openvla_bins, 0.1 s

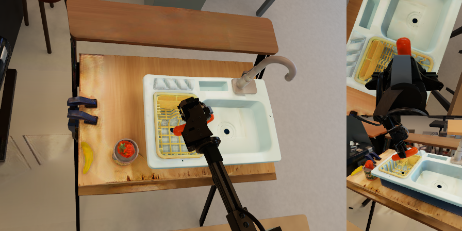R 51 22 701, 10 18 98, 42 88 -21, 21. Camera 738, 28 -33 -90

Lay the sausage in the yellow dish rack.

122 131 135 129 127 128 0
